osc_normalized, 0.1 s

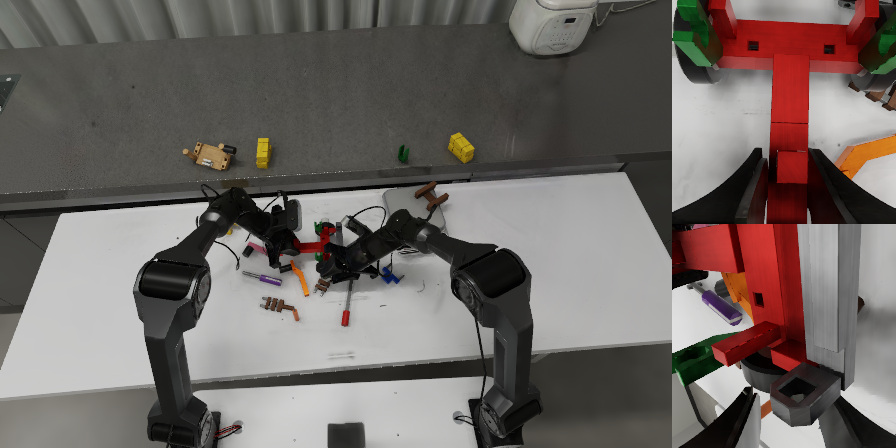R 312 20 57, -13 73 -67, -8 -69 -72, 31. L 392 105 54, 0 -50 -87, -100 0 0, 20. Camera -98 10 933, 53 -1 -85, -5 -100 -2

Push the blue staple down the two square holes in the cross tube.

[-0.008, -0.049, 0.048, -0.003, -0.006, 0.007, 0.36, -0.003, -0.007, 0.013, 0.000, 0.001, 0.033, 1.00]
